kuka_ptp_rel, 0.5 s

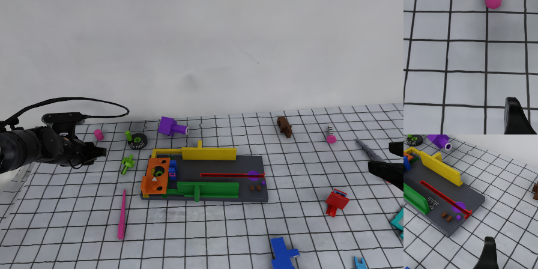R joints -31 62 -37 67 62 -99, 282 -264 236, 69 50 -52, 59 -81 0, 59. L joints 10 103 -58 -7 15 11, 432 353 81, 55 6 -83, 5 -100 -4, 30. Camera 24 39 577, 69 2 -72, -1 -100 -4

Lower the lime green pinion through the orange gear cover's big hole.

R: GRIP(60.3)
L: PTP_REL {A1 -0.19, A2 -1.25, A3 4.87, A4 7.60, A5 -7.69, A6 11.76}
L: GRIP(28.6)
